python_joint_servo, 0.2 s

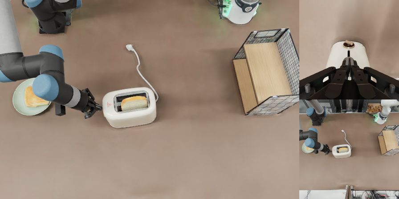R joints -172 -69 97 -118 -70 90, 563 298 159, -5 34 -94, -99 -14 0, 1. Camera 867 527 1076, -34 0 -94, 5 100 -2
arm.servo_j([-3.006, -1.204, 1.692, -2.055, -1.218, 1.569])
arm.gripper.move(0.001)

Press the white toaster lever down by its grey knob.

arm.servo_j([-3.011, -1.230, 1.656, -1.994, -1.219, 1.563])
arm.gripper.move(0.041)
